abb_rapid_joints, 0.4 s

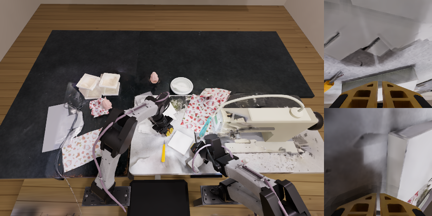R joints 21 62 12 -3 -11 -117, 215 -150 17, 49 40 -77, 45 65 62, 2. L joints -33 124 89 -54 30 -75, 300 -23 30, -25 -43 -87, 69 -71 16, 3. Camera -83 30 889, 53 -2 -85, -1 -100 1
T_ROB_R: MoveAbsJ [21.3,61.7,11.7,-2.6,-10.7,-116.7], vmax, fine, tool0;
T_ROB_R: g_MoveTo 1.6;
T_ROB_L: MoveAbsJ [-33.1,124.0,89.4,-53.7,30.3,-75.4], vmax, fine, tool0;
T_ROB_L: g_MoveTo 3.0;

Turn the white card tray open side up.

T_ROB_R: MoveAbsJ [22.4,64.1,11.3,0.3,-10.4,-116.2], vmax, fine, tool0;
T_ROB_L: MoveAbsJ [-34.3,124.1,86.6,-52.7,30.1,-77.4], vmax, fine, tool0;
T_ROB_L: g_MoveTo 2.6;
